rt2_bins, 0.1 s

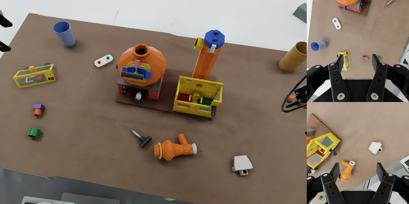R 399 -329 300, 7 24 -97, -74 -64 -22, 75. L 410 395 431, 23 -8 -97, -93 -30 -20, 62. Camera 140 4 763, 45 8 -89, 19 -98 1

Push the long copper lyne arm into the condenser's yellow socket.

0 128 128 128 128 128 128 36 126 134 123 127 133 134 75
